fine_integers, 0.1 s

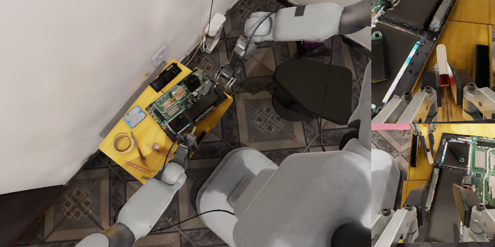R 379 -233 143, -4 76 -64, 100 5 0, 35. L 345 -51 11, 20 -64 -74, -95 -30 1, 11. Camera 287 71 965, 12 -14 -98, -76 -65 0
37863,-23279,14261,-16509,-17417,-7653,3454,34453,-5101,1073,20896,-15186,7990,1127

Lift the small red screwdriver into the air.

37861,-23288,14254,-16517,-17413,-7647,3414,34615,-5036,1073,20936,-15251,8029,0
